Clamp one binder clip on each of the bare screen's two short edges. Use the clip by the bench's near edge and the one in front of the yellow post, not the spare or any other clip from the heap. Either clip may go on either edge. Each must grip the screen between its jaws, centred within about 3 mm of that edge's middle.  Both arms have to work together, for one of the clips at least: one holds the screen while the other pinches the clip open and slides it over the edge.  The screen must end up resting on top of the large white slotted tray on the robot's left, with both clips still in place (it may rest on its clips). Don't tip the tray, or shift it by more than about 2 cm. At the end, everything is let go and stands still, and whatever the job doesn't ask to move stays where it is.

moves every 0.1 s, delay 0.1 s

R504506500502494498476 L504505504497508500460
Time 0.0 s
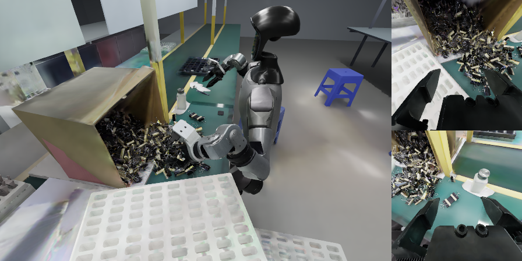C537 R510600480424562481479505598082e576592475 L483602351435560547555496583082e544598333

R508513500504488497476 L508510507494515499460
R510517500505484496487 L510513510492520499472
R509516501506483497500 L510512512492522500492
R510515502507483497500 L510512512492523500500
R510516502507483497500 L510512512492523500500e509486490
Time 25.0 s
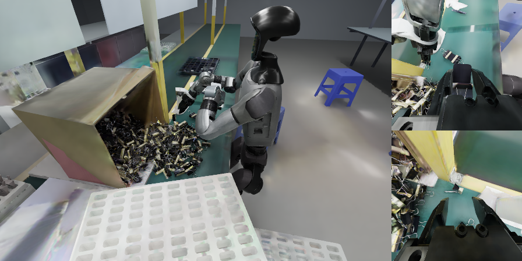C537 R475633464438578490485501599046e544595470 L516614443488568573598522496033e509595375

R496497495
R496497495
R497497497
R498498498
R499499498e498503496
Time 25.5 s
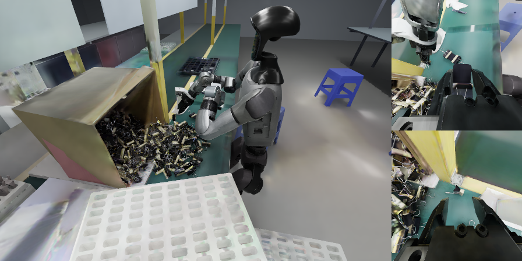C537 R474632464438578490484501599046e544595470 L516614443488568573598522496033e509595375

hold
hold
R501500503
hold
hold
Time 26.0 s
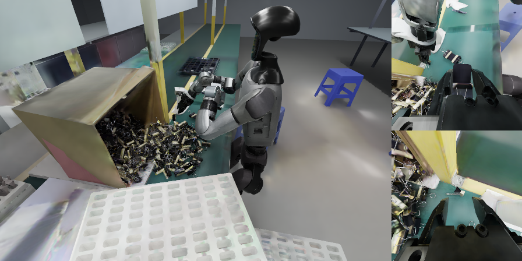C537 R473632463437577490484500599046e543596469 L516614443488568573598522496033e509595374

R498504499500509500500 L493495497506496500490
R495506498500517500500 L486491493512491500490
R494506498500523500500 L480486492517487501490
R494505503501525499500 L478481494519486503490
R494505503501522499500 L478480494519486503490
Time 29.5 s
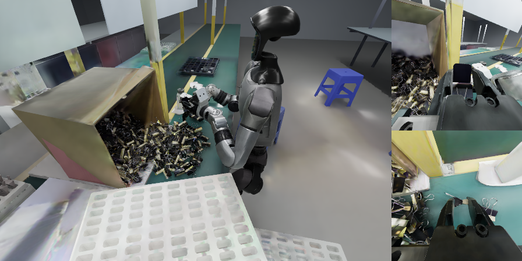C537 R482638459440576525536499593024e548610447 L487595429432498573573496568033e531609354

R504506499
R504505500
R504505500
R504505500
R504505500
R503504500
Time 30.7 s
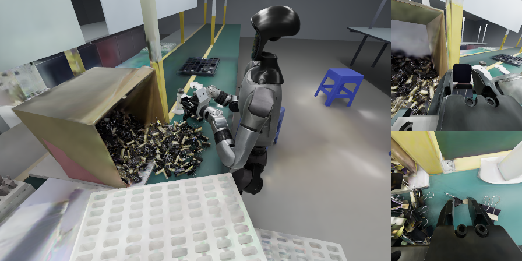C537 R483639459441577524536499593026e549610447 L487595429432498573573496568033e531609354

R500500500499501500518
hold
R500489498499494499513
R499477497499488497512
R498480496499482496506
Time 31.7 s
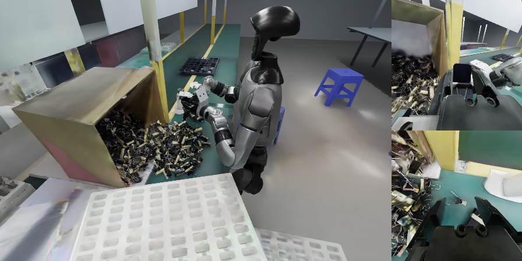C537 R482635457444583504500496600057e545603461 L487595429432498573573496568033e531609354

R498502490498477494500
R498502493499478494500e491468525
R497502495500478494500e490468520
R498502494499478494500
R498502494500478495500
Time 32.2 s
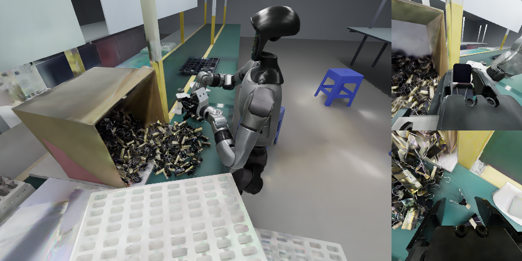C537 R482635454454588486468498595057e541591471 L487595429432498573573496568033e531609354

R497500499502479496500
R496499499503479497500
R495498500504479497500
R495498501504479497500
R495498502504479497500
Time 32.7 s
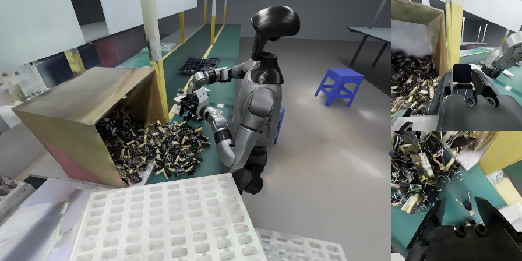C537 R483637450470591473437501577057e536583473 L487595429432498573573496568033e531609354

R495504503504479498500
R494508502504479499500
R493506502503486500500
R492504504503491501500
R492503504502494501500
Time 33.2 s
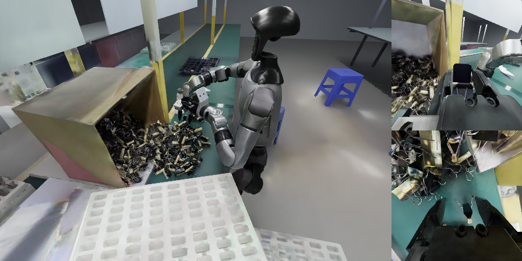C537 R483641448485594470415503553057e531580470 L487595429432498573573496568033e531609354

R492502503502494502500
R492501503502495502500
R492501503501495502500
R491501503501496502500
R491501503501496502500
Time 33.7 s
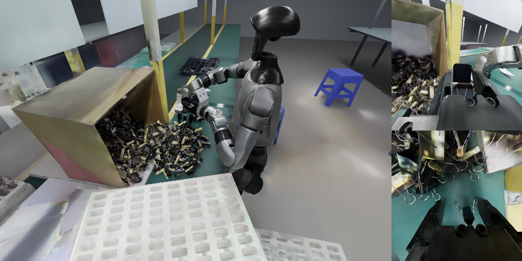C537 R483645448490595471410504543057e529582468 L487595429432498573573496568033e531609354

R492498503501498503500
R492495504501500503500
R493494503
R493494504
R492494504
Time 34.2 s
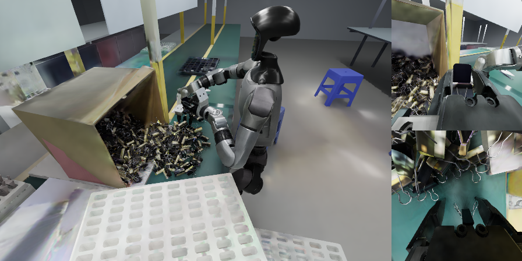C537 R483647448491595471408503539057e528582466 L487595429432498573573496568033e531609354

R493494504
R493495503
R495495501
R497497501
hold
hold
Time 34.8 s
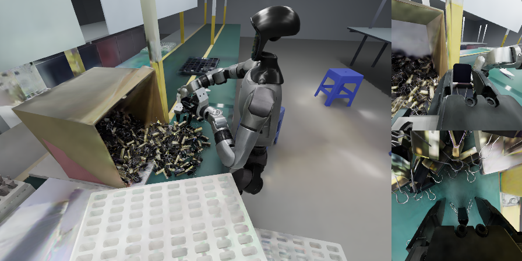C537 R481645449489595472408502540057e528582466 L487595429432498573573496568033e531609354

hold
R500499500500494500493
R501499500500489500493
R502500500500490500500
R503502499500495499500
R502502499500498499473
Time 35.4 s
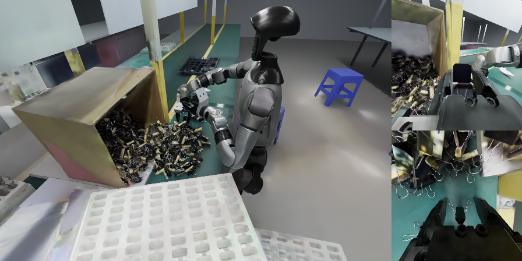C537 R481645449491595470405501532051e528582466 L487595429432498573573496568033e531609354

R502502500500499499473
R502502499500499499486
R502502499
R502501500
R502501500
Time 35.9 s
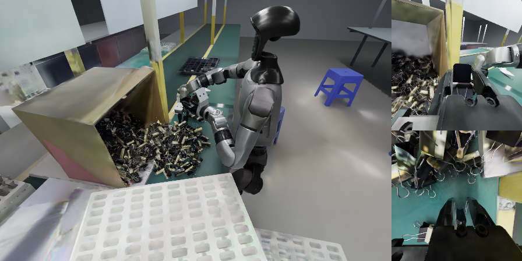C537 R481645449491595470405501531027e528581467 L487595429432498573573496568033e531609354

hold
R500489498493504503500
R500477497486507506500
R499468492479509508500
R496464488477509509500
R495461487477509510500
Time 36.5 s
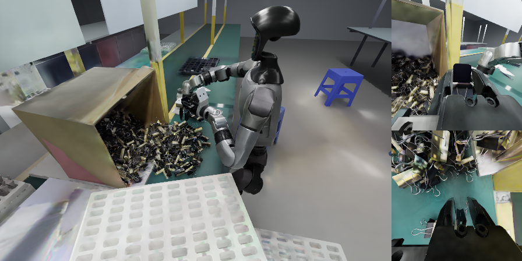C537 R482638449484590459408502539026e533580472 L487595429432498573573496568033e531609354

R495459487477509511500
R495455486477509511500
R495451485477509511500
R495447484478509511500
R496446484478510510500
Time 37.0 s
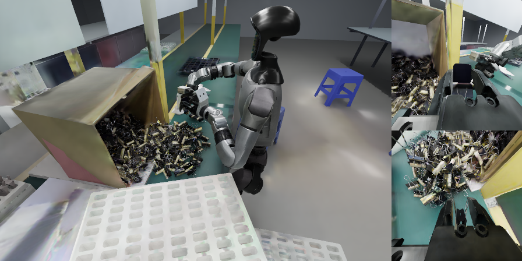C537 R482622445466570437414504551026e542578478 L487595429432498573573496568033e531609354

R496445485477510510500
R497445486477510510500e518503505
R497444487477509511500e516504504
R497442488478510511500
R496441488478510511500
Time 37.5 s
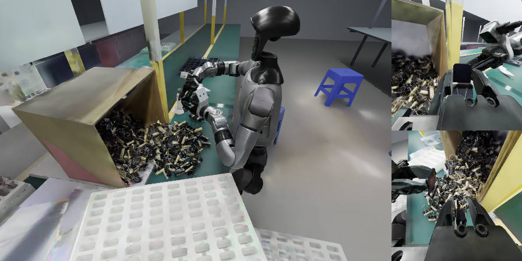C537 R481602440449543426422512561026e549578481 L487595429432498573573496568033e531609354

R498442489478510510500
R499448490478510510500
R500452491479510510500
R499464491478510511500
R499473492478510511500e508529491
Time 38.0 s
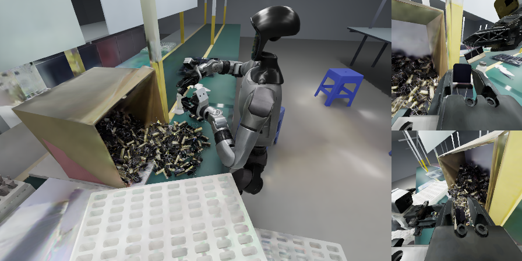C537 R479582435433513427430523568026e554580482 L487595429432498573573496568033e531609354

R499484494479510510500
R500489497482510510500
R500493500488508508500
R500495499488508508500
R501498497486508508500
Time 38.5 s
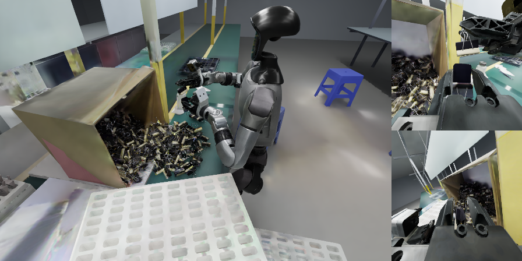C537 R479578432425486435435534568026e557592477 L487595429432498573573496568033e531609354

R501500497488507507500
R502498499495504504500
R502498500
R502499500
R502499500
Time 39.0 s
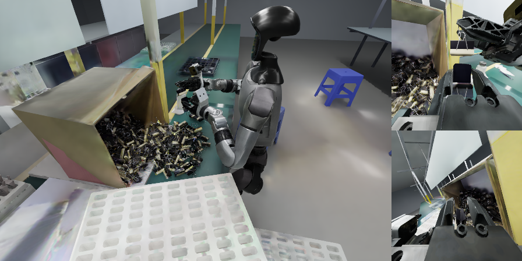C537 R479578431422473444437539568026e558598472 L487595429432498573573496568033e531609354

R502499501
hold
hold
hold
hold
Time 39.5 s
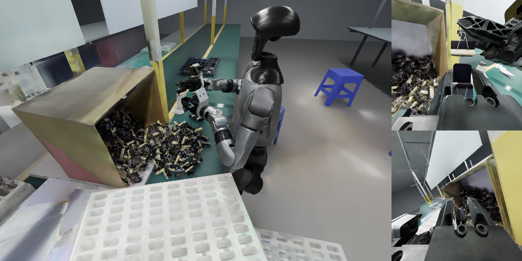C537 R479577431422473444437538568026e559599472 L487595429432498573573496568033e531609354

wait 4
R502504499500501501500
R503507499500502502500
R503506498
R503506496
R503507496
R502507496
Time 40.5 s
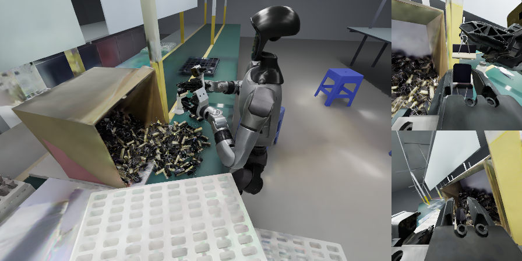C537 R480579431421471446439537570026e560600471 L487595429432498573573496568033e531609354

R502508496
R502508496
R502508496
R501505496
R500504497
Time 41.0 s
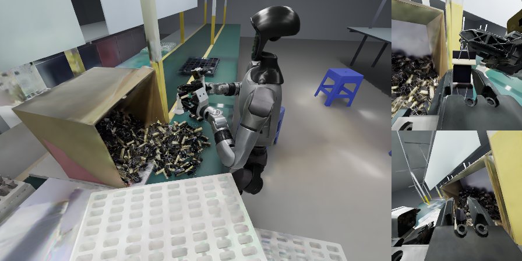C537 R481581431421471446439537570026e561601470 L487595429432498573573496568033e531609354

R500503497
R501502498
R501501498
R501501497
R500501498
R500501498
hold
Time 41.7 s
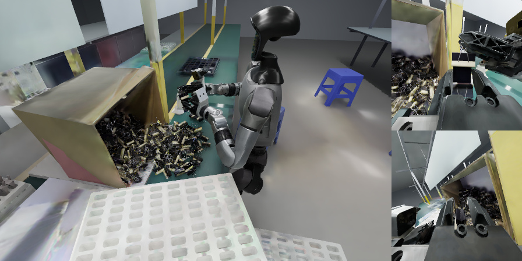C537 R481582430421471446438538569026e561601470 L487595429432498573573496568033e531609354

hold
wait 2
R500500500500500501524
R500500500500500501524
R500499500500500501513
hold
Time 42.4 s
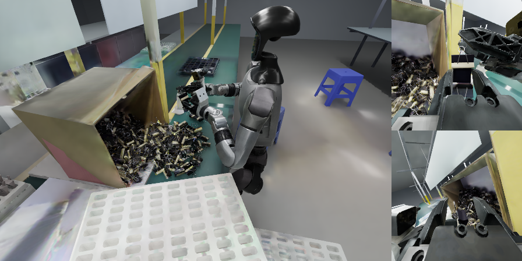C537 R481582430422471445438537569048e561601469 L487595429432498573573496568033e531609354

hold
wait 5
R509504507
R519508513
R526510521
R528507524
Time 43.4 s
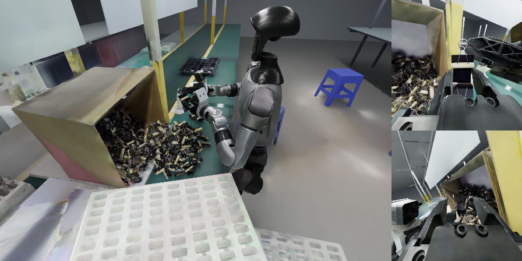C537 R485585433421472445438537569049e566600470 L487595429432498573573496568033e531609353

R525508526 L499503486498500498490
R522508527 L498506471495500495490
R520510529 L497506461494500494490
R514507521 L499500474497501496490
R514508523 L498500474497501496490
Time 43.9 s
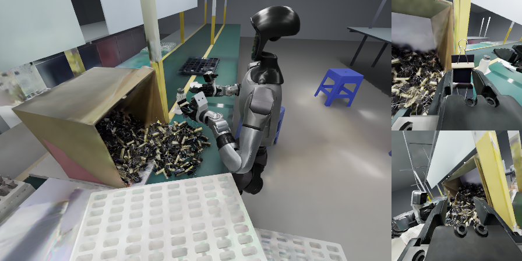C537 R495590442422471444437537569049e577597471 L487598421431505572572498569033e533606346

R517511526 L497501469496501496490
R521515533 L496504460494500495490
R515510524 L497498473498500497490
R507504514 L496497473498500497490
R502501506 L496500468496500497490
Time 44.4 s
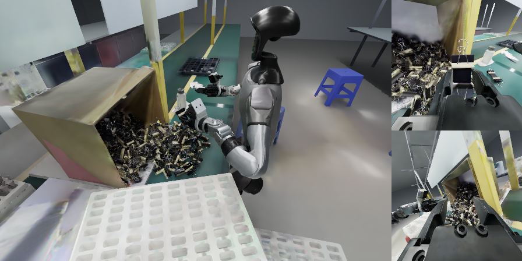C537 R502594452422470444437537568049e582595471 L486602406433518572573497569033e539596333

R501501505 L495504460494499496490
R501501504 L494499472497499498490
R501500504 L492497471497499498490
R501500504 L493499466495499497490
R500500503 L493504458493499496490
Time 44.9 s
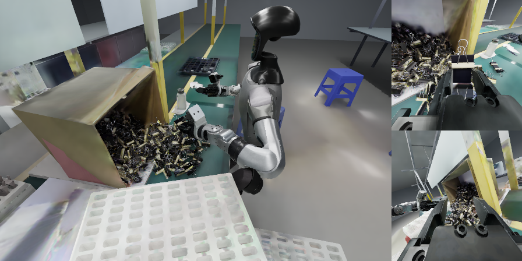C537 R503594453422470445437537569049e582594471 L486605392435529570573497568033e546585326

L492497471496499499490
L492496470495499499490
L496499465493500497490
L498504457490499494490
L499503457489499494490
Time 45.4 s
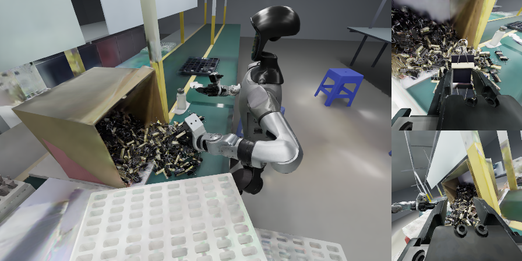C537 R503594453422470445437537569049e582594471 L487608379438540568573497569033e552576324

L501503457489499493490
L503503458489499492490
L504504457488499492490
L506505456487499491490
L506505456487498492490
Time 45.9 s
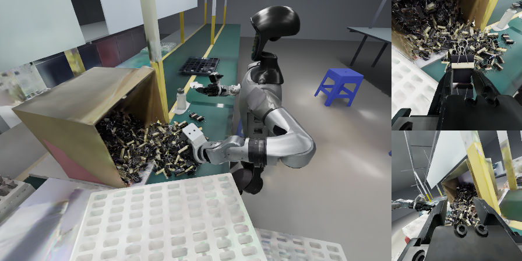C537 R503594453422470445438537569049e582594471 L490612361447560560573497568033e557570323

L506505456487498491490
L507505455487498491490
L507506455487499491490
L506509456487499490490
L506511458487499490490
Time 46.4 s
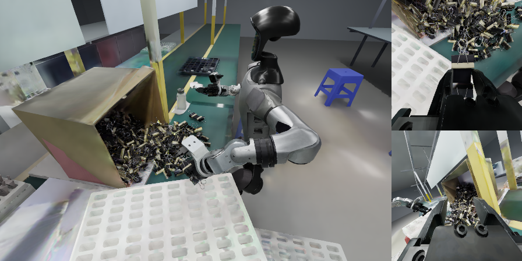C537 R503594453422470445438537569049e582594471 L495616345458577549573497568033e558567323

L505511463488498491490
L503513471490498493490
L501515479491498494490
L500514483492498494490
L500512485494498496490
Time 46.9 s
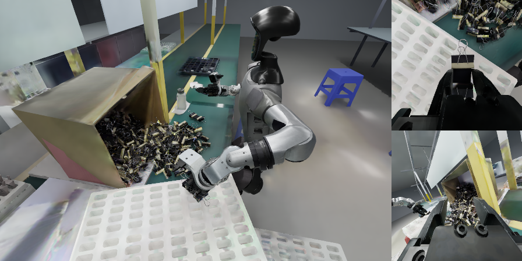C537 R503594453422470445438537569049e582594471 L498621334468587538573497568033e555565323

L499508487495498497490
L499506489496498499490
L498505491497498499490
L498506492497498499490
L497504492
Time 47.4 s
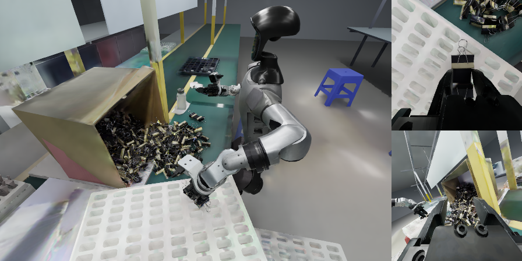C537 R503594453422470445438537569049e582594471 L499626331473591532573497568033e552565323

L498504493
L497505494
L497504494
L497501495
L498499495
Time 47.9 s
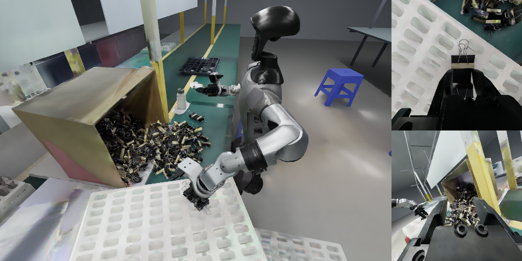C537 R503594453422470445438537569049e582594471 L499629331474591531574498568033e550565323

L497498495
L497498495
L497498495
L498498496
L498499497
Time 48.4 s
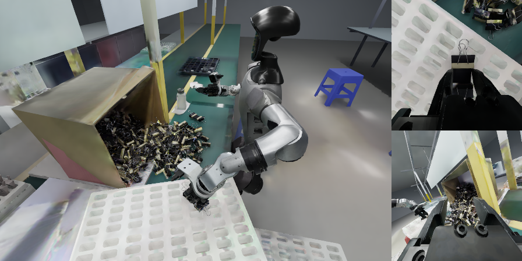C537 R503594453422470445438537569049e582594471 L498629330474592530573498568033e550565323

L499499498
hold
hold
hold
L500500500500500500524
L500500500500500500524
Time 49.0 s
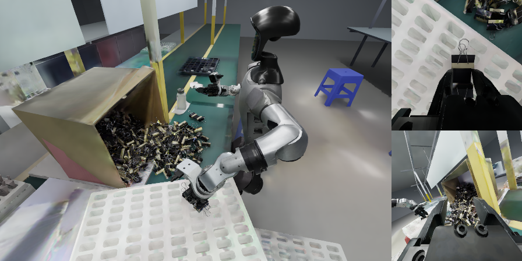C537 R503594453422470445438537569049e582594471 L498628329473592530572499569034e550565323

L500500500500500500519
hold
hold
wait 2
L500485500501500501500
L500469500
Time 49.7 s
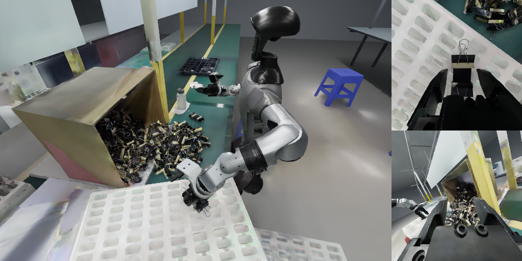C537 R503594453422470445438537569049e582594471 L498628329473591530572499569055e551565323

L499453501506501506500
L496445502510501512500
L496461502508501510500
L498481501503502505500
L499495502
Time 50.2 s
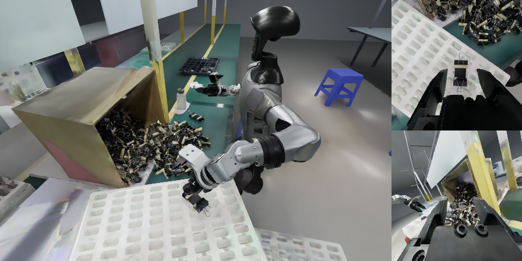C537 R503594453422470445438537569049e582594471 L498611329464585539571499570055e558565323

hold
hold
hold
hold
hold
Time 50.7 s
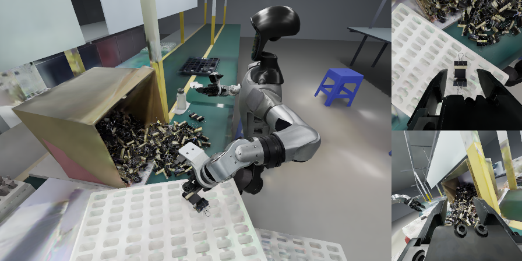C537 R503594453422470445438537569049e582594471 L497611330463585539572499570055e558565323

hold
hold
hold
hold
hold
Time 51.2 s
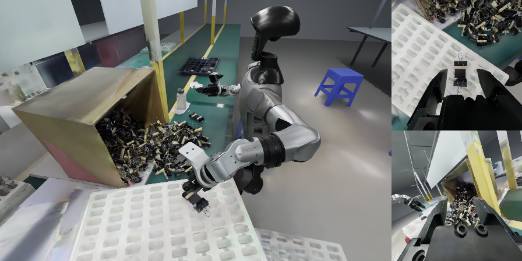C537 R503594453422470445438537569049e582594471 L497611330464585539572499569055e558565323

hold
hold
hold
hold
hold
